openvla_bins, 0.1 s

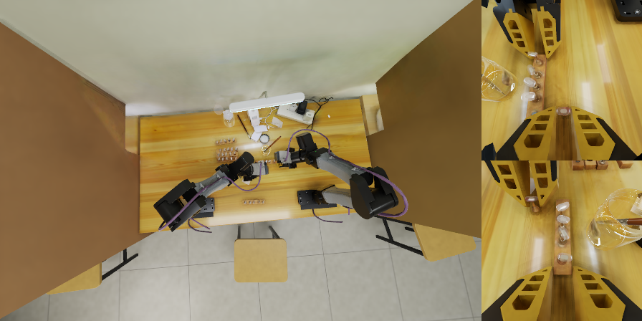R 189 2 888, -70 16 69, -9 -99 14, 20. L 93 48 870, 72 4 70, 8 99 -14, 14. Camera 893, 0 -14 -99

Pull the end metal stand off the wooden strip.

128 128 128 128 128 128 21 128 128 128 128 128 128 28
